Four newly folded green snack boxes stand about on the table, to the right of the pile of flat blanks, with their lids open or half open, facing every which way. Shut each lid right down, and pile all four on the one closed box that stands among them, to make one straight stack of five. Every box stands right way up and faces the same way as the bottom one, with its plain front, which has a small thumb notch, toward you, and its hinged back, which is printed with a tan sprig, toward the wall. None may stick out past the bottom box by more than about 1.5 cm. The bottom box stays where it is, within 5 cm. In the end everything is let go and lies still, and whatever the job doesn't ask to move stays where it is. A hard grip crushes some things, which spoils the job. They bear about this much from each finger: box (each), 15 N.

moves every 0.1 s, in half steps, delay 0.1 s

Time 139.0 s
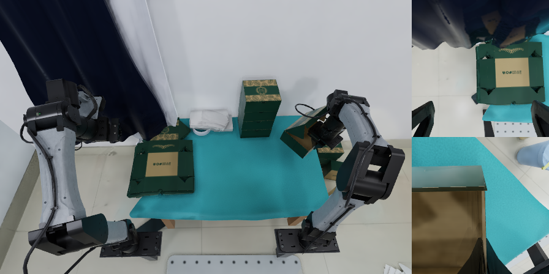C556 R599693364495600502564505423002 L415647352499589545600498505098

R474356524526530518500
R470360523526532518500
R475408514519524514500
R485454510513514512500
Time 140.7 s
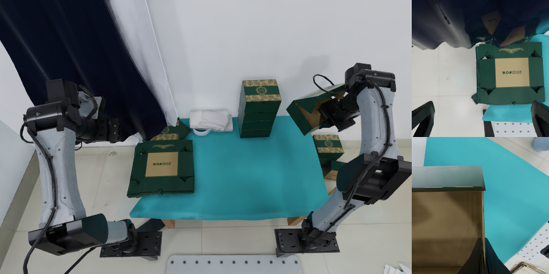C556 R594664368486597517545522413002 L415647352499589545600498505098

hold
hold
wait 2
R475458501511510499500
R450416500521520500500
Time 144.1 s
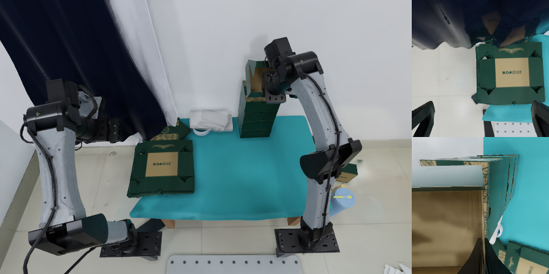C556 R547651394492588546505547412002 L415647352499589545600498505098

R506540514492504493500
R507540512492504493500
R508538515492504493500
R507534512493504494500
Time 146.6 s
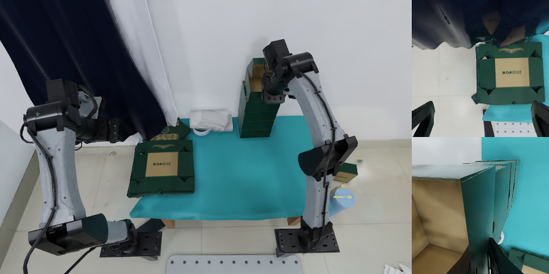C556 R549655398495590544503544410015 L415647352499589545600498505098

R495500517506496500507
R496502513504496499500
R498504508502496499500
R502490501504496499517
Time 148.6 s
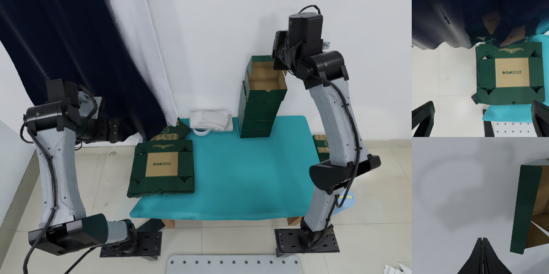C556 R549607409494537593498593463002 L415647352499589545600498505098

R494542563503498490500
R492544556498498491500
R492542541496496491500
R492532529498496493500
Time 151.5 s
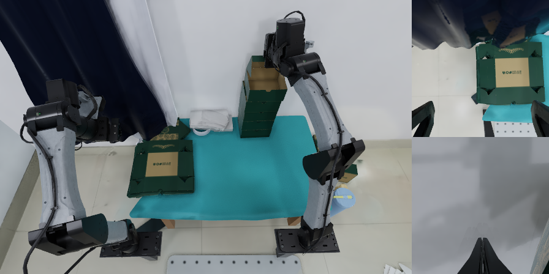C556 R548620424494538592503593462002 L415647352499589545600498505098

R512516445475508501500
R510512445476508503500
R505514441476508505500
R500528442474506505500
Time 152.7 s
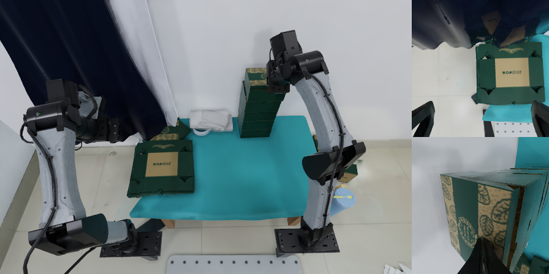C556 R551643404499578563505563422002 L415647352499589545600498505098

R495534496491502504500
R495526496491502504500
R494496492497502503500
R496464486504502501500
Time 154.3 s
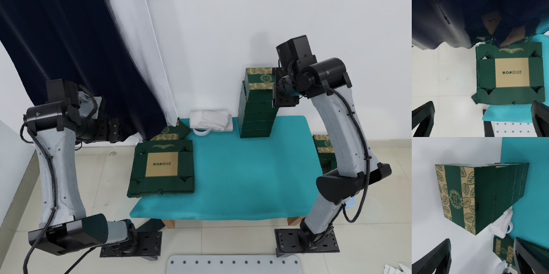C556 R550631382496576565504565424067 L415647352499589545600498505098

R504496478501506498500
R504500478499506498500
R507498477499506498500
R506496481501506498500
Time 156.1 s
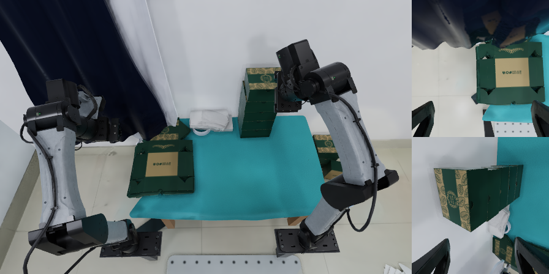C556 R551630377499576565503565424068 L415647352499589545600498505098

hold
hold
hold
hold
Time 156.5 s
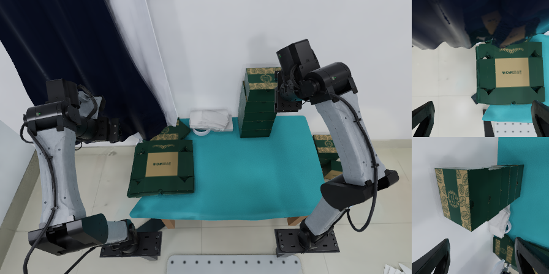C556 R551630377499576565503565424068 L415647352499589545600498505098

hold
hold
hold
hold
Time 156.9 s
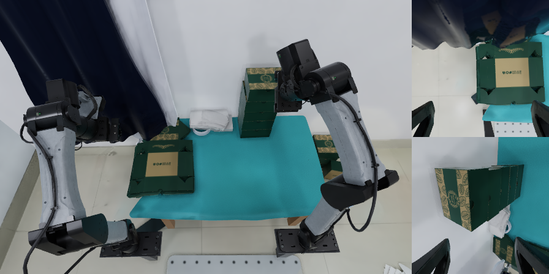C556 R551630377499576565503565424068 L415647352499589545600498505098

hold
hold
hold
hold
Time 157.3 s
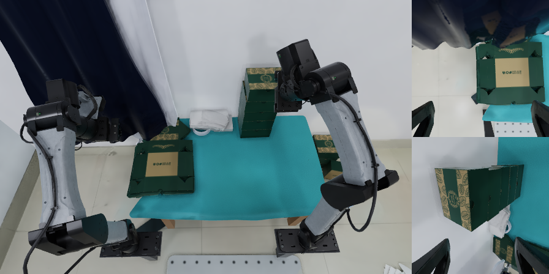C556 R551630377499576565503565424068 L415647352499589545600498505098

done
